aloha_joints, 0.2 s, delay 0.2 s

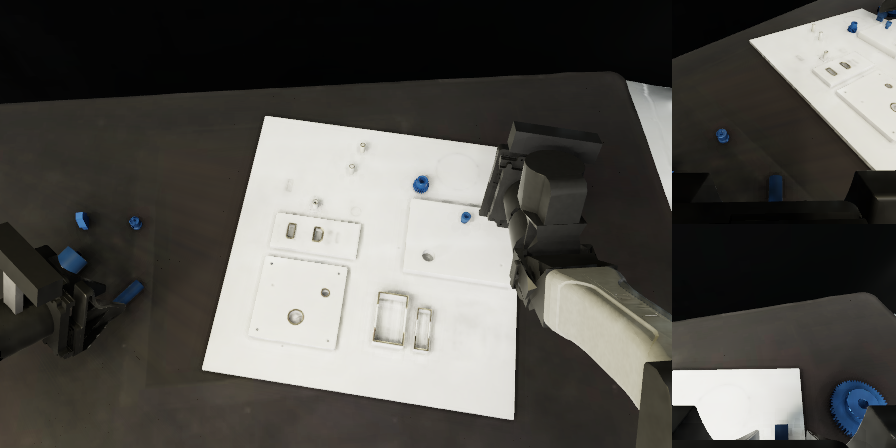R joints -1 113 62 21 11 7, 512 -284 42, 85 -20 -49, -24 -97 -1, 40. L joints 15 99 52 -6 49 42, 388 244 47, 58 -62 -53, -71 -70 4, 35. Camera 154 -14 735, 42 -4 -91, -7 -100 1
[0.269, 1.730, 0.910, -0.104, 0.849, 0.739, 0.47, -0.014, 1.974, 1.085, 0.365, 0.194, 0.119, 0.54]

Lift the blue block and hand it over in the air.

[0.271, 1.705, 0.925, -0.100, 0.851, 0.741, 0.46, -0.014, 1.987, 1.062, 0.384, 0.173, 0.104, 0.54]
